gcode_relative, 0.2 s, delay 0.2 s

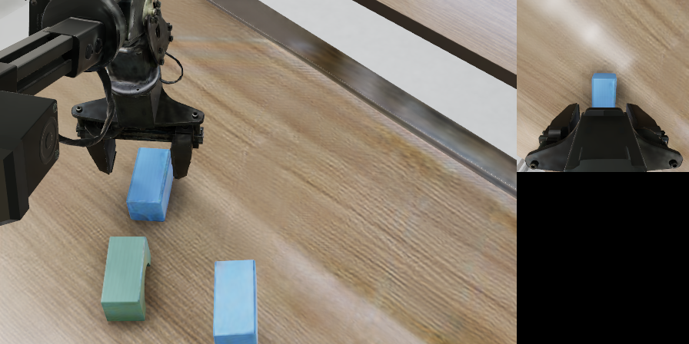R 296 187 60, 0 1 -100, 64 -77 -1, 51. Camera 42 -189 596, 45 43 -78, 69 -72 0

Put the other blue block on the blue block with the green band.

G91 G1 X-0.8 Y-0.4 Z-5.3 A0.0 B0.0 C0.0 S51.8
